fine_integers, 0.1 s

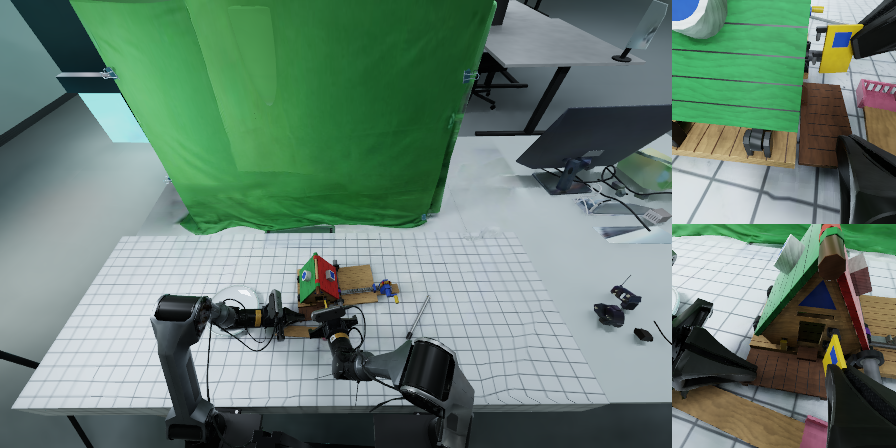R 294 2 69, 82 26 -51, 31 -95 1, 3. L 295 94 22, 20 -88 -42, -97 -23 0, 0. Camera -58 -43 899, 65 2 -76, 2 -100 -1
29389,151,6935,-25697,-4142,-14734,284,29548,9363,2192,17229,-13622,10977,0

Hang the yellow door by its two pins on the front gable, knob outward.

29423,175,6945,-25671,-4184,-14730,0,29542,9367,2198,17233,-13624,10973,0
